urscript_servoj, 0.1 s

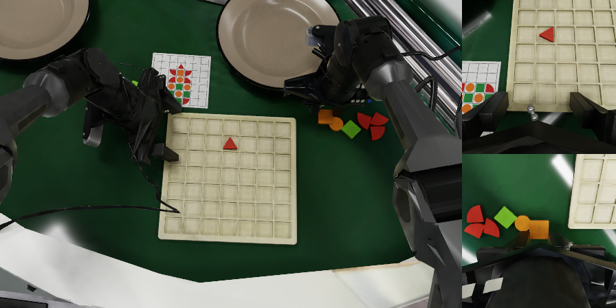R joints 18 128 -100 1 67 12, 424 -152 43, 1 0 -100, -11 99 0, 24. L joints -14 116 -66 -44 44 -79, 352 99 21, 8 -50 -86, -99 -11 -2, 76. Camera -7 -1 865, 37 0 -93, 12 -99 5
servoj([0.3105, 2.2398, -1.7515, 0.0250, 1.1694, 0.2059]) # right
rq_move(182) # right
servoj([-0.2480, 2.0205, -1.1583, -0.7665, 0.7682, -1.3790]) # left
rq_move(24) # left

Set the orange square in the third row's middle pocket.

servoj([0.3864, 2.1639, -1.6452, -0.0097, 1.0704, 0.3173]) # right
rq_move(220) # right
servoj([-0.2499, 2.0429, -1.1436, -0.7478, 0.7830, -1.3938]) # left
rq_move(23) # left
